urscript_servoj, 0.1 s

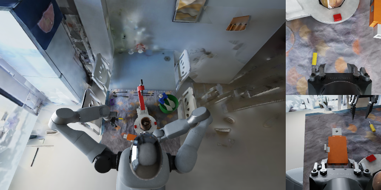R joints 20 60 -104 128 77 -15 25, 232 71 81, 12 62 -77, 98 -18 0, 54. L joints 128 36 -50 -107 -49 15 33, 367 251 67, -1 -27 -96, -100 1 1, 59. Camera -87 26 1425, 50 -1 -87, 3 -100 2
servoj([0.3474, 1.0433, -1.8138, 2.2397, 1.3463, -0.2690, 0.4343]) # right
rq_move(119) # right
servoj([2.2398, 0.6319, -0.8805, -1.8691, -0.8470, 0.2579, 0.5744]) # left
rq_move(107) # left

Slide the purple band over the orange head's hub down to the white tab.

servoj([0.3737, 0.9617, -1.8503, 2.2749, 1.2846, -0.2222, 0.4054]) # right
rq_move(221) # right
servoj([2.2767, 0.6863, -0.9112, -1.7755, -0.8850, 0.2604, 0.6099]) # left
rq_move(93) # left
